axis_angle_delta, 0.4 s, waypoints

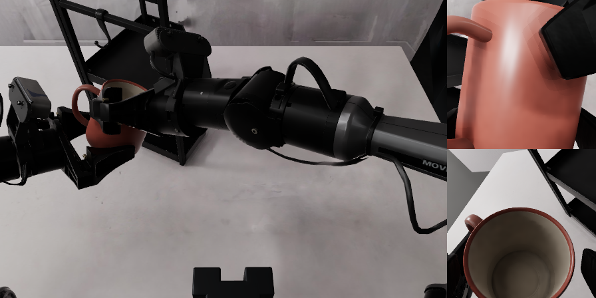R 254 113 279, 50 74 -45, 53 -67 -52, 100. L 244 150 229, 54 -78 -31, -79 -60 13, 85. Camera -102 -19 638, 62 0 -79, 1 -100 0

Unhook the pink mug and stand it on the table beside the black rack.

right position: 0.8 1.2 -0.6; rotation: 0.91 0.32 0.25 0.4
left position: 0.0 0.0 0.0; gripper: 5.5
